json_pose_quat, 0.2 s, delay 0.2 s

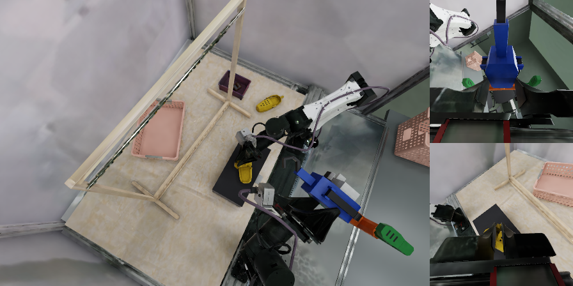R 210 8 213, 49 81 -33, 79 -57 -23, 14. L -6 84 495, -32 -93 21, -29 30 91, 62. Camera 206 209 1007, 14 -27 -95, -89 -46 0
{"right": {"position": [0.210, 0.008, 0.213], "rotation": [0.343, -0.755, -0.311, -0.465], "gripper": 0.014}, "left": {"position": [-0.006, 0.084, 0.495], "rotation": [0.776, 0.591, -0.219, 0.019], "gripper": 0.062}}

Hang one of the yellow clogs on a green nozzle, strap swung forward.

{"right": {"position": [0.223, -0.012, 0.188], "rotation": [0.486, -0.805, -0.089, -0.330], "gripper": 0.000}, "left": {"gripper": 0.022}}
